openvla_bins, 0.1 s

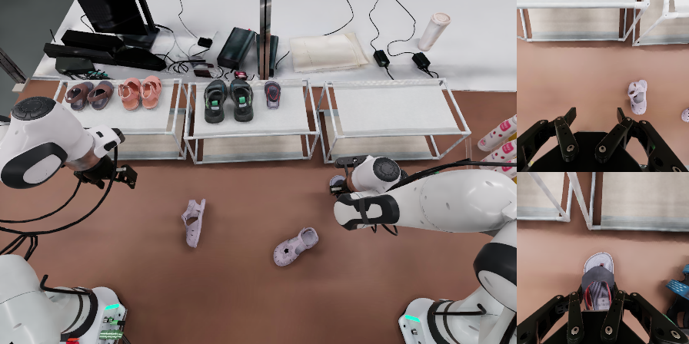R 315 76 1055, -4 21 98, 99 -10 6, 59. L -418 42 834, 1 46 89, 100 -1 -1, 83. Camera 1012, 0 -46 -89

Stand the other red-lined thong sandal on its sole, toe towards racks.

128 129 130 128 128 128 57 128 128 128 128 128 128 250
